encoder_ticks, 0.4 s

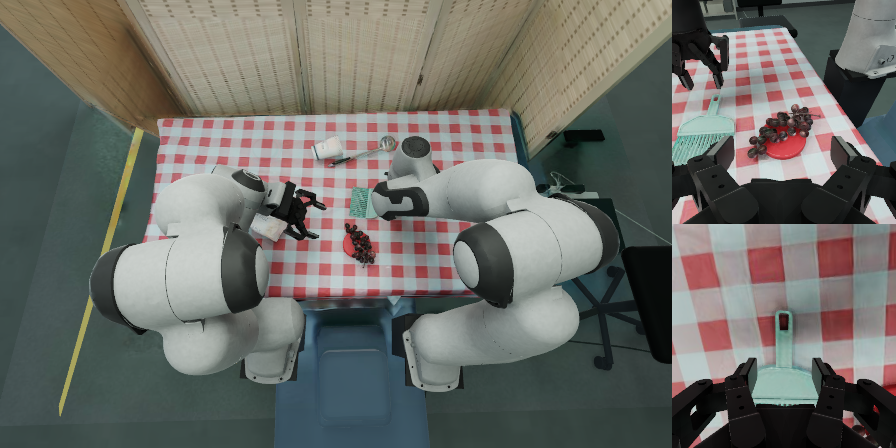R joints 6 7 10 -147 -4 155 70, 437 -123 82, 2 0 -100, -100 9 -2, 50. L joints 12 -5 -4 -157 -59 110 107, 313 113 163, -16 -83 -53, -98 19 0, 85. Camera -13 50 1110, 32 1 -95, 4 -100 0
2111,2133,2165,374,2003,3817,2841,50,2185,1993,2000,263,1380,3296,3265,85

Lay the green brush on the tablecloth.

2115,2242,2149,395,1958,3893,2873,50,2185,1993,2000,263,1380,3296,3266,85
